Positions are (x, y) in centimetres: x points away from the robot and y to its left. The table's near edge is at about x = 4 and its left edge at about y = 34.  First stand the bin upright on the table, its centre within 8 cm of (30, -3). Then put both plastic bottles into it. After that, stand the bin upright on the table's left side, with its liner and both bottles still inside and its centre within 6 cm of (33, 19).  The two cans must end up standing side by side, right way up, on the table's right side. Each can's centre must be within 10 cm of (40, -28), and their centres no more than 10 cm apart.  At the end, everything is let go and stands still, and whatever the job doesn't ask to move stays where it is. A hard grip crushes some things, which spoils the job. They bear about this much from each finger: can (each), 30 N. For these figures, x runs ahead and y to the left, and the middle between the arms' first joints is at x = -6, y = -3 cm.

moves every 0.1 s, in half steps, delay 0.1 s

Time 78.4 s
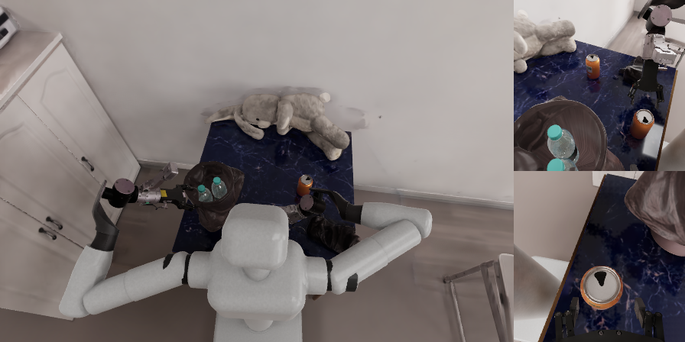C557 R502780354431572490486500599070e616705330 L440735371571565527535500406070e372721283

hold
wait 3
R494512496
R488522497
R486528497
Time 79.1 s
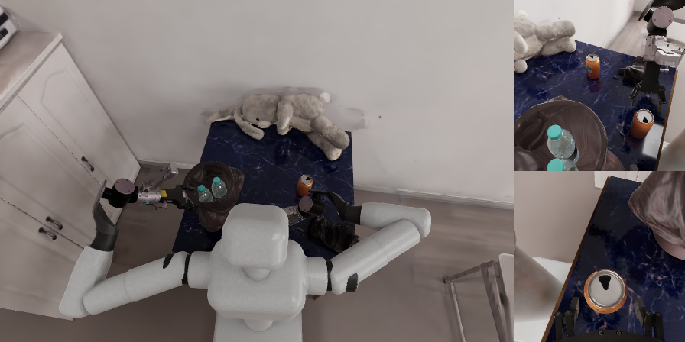C557 R501781353431572490485499599070e616705331 L440735371571565527535500406070e372721283

R486528499498498500500
R486528499
R490526498
R490524496
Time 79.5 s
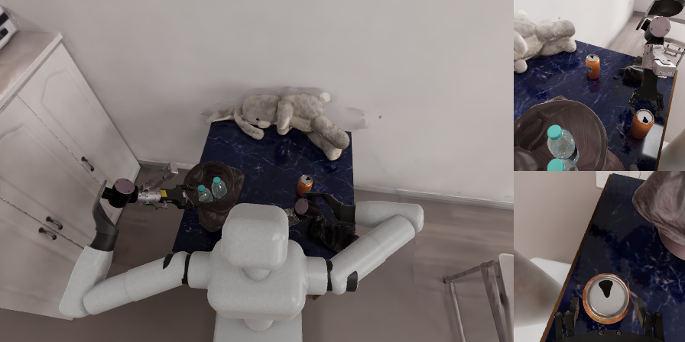C557 R498786353431572489484500599070e613707336 L440735371571565527535500406070e372721283

R488526499
R486528499
R490520498
R494514498
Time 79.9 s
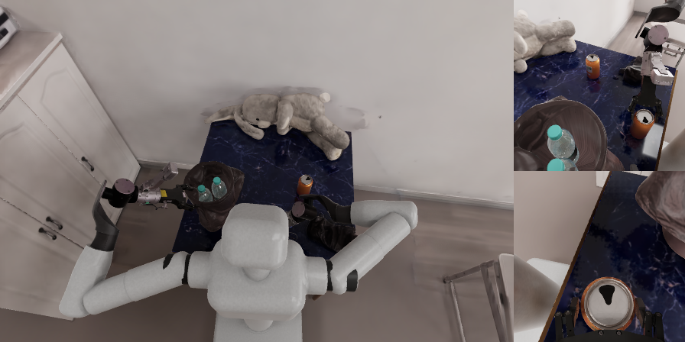C557 R496790352431572489484500599070e611710339 L440735371571565527535500406070e372721283

R496512502
R498508502500500498494
R498504502500500498494
R500502502500500500488
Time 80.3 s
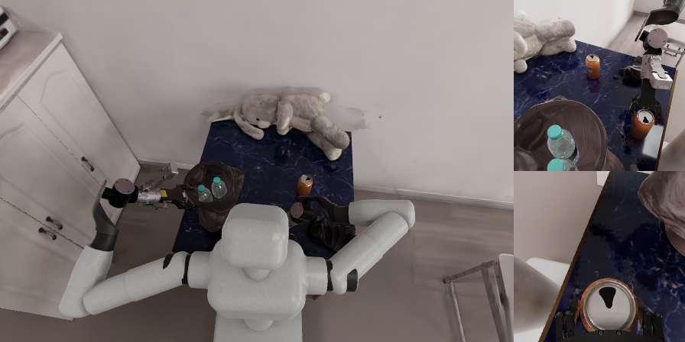C557 R495792352431572488484501599067e610711340 L440735371571565527535500406070e372721283

R500500502502500500488
R500500502502500500494
R500500502500500500494
R502488502500500500494
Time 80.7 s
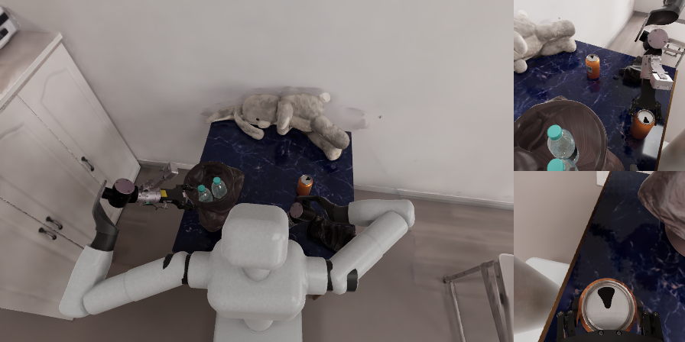C557 R495792352431572489484500599065e610710340 L440735371571565527535500406070e372721283

R504474504500500500504
R512452503
R520440505
R531438511
